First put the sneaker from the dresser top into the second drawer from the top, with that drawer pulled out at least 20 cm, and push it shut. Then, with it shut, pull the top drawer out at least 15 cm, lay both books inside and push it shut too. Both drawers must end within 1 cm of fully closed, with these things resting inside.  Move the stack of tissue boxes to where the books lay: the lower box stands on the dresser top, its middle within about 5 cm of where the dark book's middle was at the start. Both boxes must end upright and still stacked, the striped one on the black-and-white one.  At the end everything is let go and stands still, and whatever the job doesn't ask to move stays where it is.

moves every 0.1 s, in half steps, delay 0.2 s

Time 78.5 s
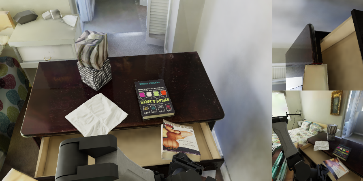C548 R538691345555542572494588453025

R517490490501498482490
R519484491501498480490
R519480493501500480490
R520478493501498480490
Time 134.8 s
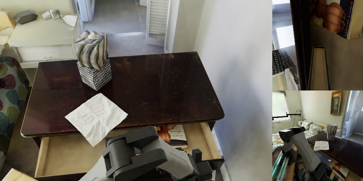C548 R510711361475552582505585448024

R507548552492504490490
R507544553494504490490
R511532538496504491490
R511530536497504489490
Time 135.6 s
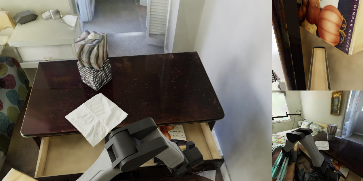C548 R509719373475553581504584446023

R510520523499504489490
R512520524499504487490
R510520525499502487490
R509520527499502487490
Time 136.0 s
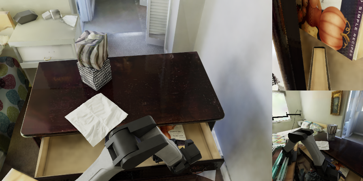C548 R509720375475553581503584446023

R509518527499502487490
R513516522500502485490
R516512517500502485490
R517510513500502485490
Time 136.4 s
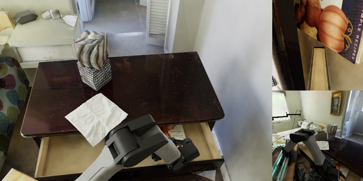C548 R507721377474553581502584446023

R518510511500502485490
R518510511500502484490
R520508511500502484490
R518508511500502485490
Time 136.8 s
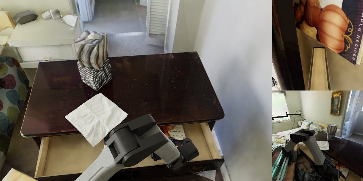C548 R508722378475553581503584445023

R512506509501502488490
R509502506500502492490
R503500503
hold
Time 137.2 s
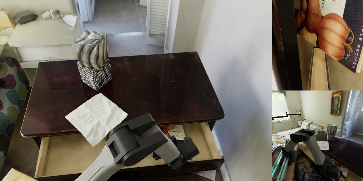C548 R510723379478555581507583445023

hold
R498496499
R500494500
R502494501
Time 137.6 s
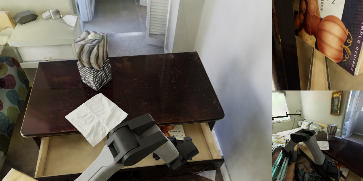C548 R509723379479555581507583445023

R502494501
R500498506495496495539
R499500512489494489539
R498504516482492483535
R501510519475492477513
R510520517472492472500
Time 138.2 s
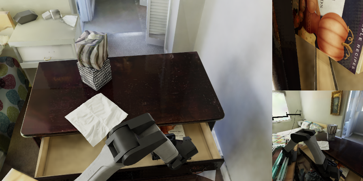C548 R507724380476557579507582443064

R519530513471494470500
R526540505474496472500
R527548499476498475500
R526558495477498477500
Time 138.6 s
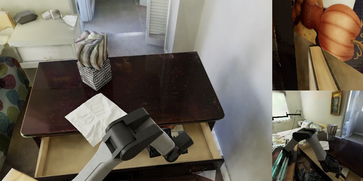C548 R505726383477564573513576437062

R526568495475498479500
R524574486473498478500
R523576477470498480500
R521558460466498479500
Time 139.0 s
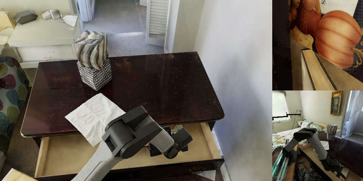C548 R506729384479568570515573433062

R523542446464498478500
R522500448472496480500
R521456454482496483500
R522418448490496483500
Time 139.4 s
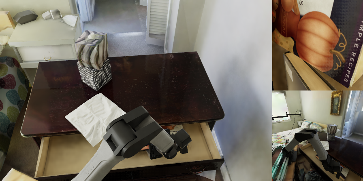C548 R506733380480576562516565426062

R527396439497496481500
R528420418498498477500
R521462398495498478500
R510498383489498480500
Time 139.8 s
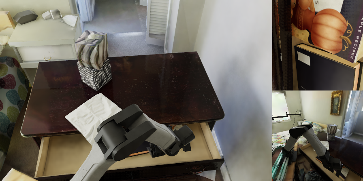C548 R510715375487574566517567428061

R504518408485494486500
R509514411486494482500
R518508410488494474500
R518504395489494472500
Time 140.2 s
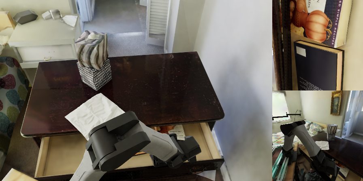C548 R510714363489574566515567427061

R520506408488494474500
R521510406488494474500
R514514402488492474500
R510516391488494474500
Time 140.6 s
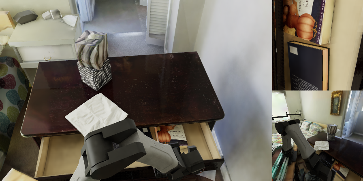C548 R513712352496574567517566427061

R511516410487494478500
R510540422486494476500
R508564430486492476500
R506568438486492476500
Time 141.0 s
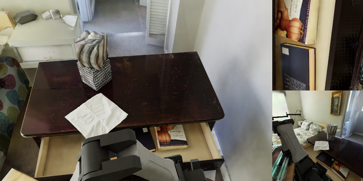C548 R513713341502574567518566427061

R519584443486494474500
R525604453487496472500
R518600463486494476500
R514608464485496477500
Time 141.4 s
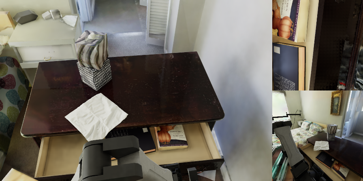C548 R513721336507573568520566427061

R522608462484496473500
R528596464484496473500
R522602462484498473500
R525606461484498473500
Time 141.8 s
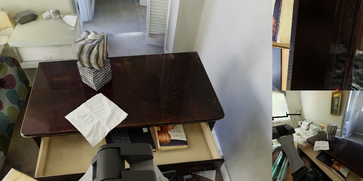C548 R512732335510573568521565427061

R522594462484498475500
R520570464485496479500
R519544468485496479500
R519530484484494481500
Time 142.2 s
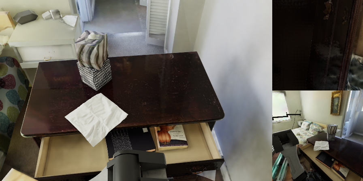C548 R512741334513572568522565427061

R511528499483494485500
R503526511485496488500
R501524519484496490500
R503520519484498490500
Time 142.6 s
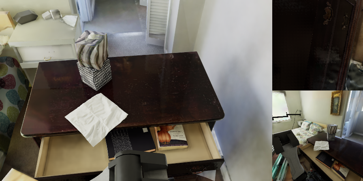C548 R513741337515571569526564428061

R512518516482500489500
R517516515481502487500
R519514515481504487500
R519512524481502485500
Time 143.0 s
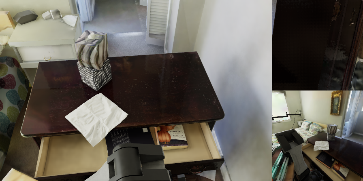C548 R511741342513571570525566429060

R519510530482500483500
R519510546489500480500
R518510558494498478500
R520508574503498472500
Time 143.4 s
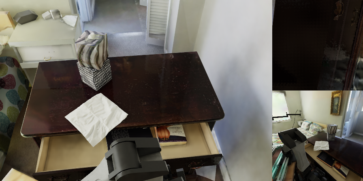C548 R511741350514572568526564427060

R523508585513496468500
R525508585518494470500
R528506590523494467500
R531504593526494464500
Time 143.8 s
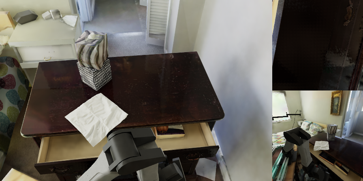C548 R510741361517567573532566432060

R534502592526494464500
R536500597524494463500
R536498597524494463500
R538496584520498464500
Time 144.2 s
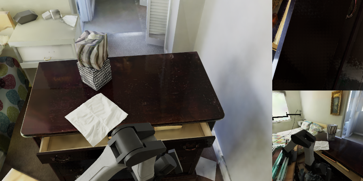C548 R510741375518555582540572443060

R538496574517502465500
R537496562513504468500
R540500552510506472500
R539502539507508473500
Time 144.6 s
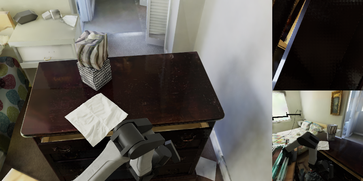C548 R509740384517547587546574451060

R540502536505510474500
R541502534505510474500
R541502534505510474500
R541502534505510474500
